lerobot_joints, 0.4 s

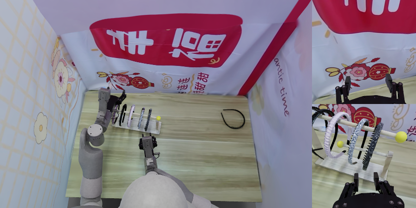R joints 5 9 -63 -109 28 27 -60, 394 66 137, 90 17 -39, 20 -98 5, 31. L joints -11 13 1 -116 -14 51 -4, 566 217 296, 95 -16 -27, -17 -99 -2, 71. Camera 60 4 1258, 42 2 -91, 3 -100 0
{"right_j1.pos": 4.7, "right_j2.pos": 9.3, "right_j3.pos": -62.7, "right_j4.pos": -108.5, "right_j5.pos": 27.6, "right_j6.pos": 27.2, "right_j7.pos": -59.9, "right_grip.pos": 43, "left_j1.pos": -10.5, "left_j2.pos": 12.6, "left_j3.pos": 1.0, "left_j4.pos": -115.9, "left_j5.pos": -13.6, "left_j6.pos": 50.8, "left_j7.pos": -4.1, "left_grip.pos": 100}

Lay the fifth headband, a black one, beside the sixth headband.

{"right_j1.pos": 7.9, "right_j2.pos": 7.2, "right_j3.pos": -60.9, "right_j4.pos": -102.4, "right_j5.pos": 28.7, "right_j6.pos": 25.1, "right_j7.pos": -56.6, "right_grip.pos": 44, "left_j1.pos": -10.5, "left_j2.pos": 12.6, "left_j3.pos": 1.0, "left_j4.pos": -115.9, "left_j5.pos": -13.6, "left_j6.pos": 50.8, "left_j7.pos": -4.1, "left_grip.pos": 100}
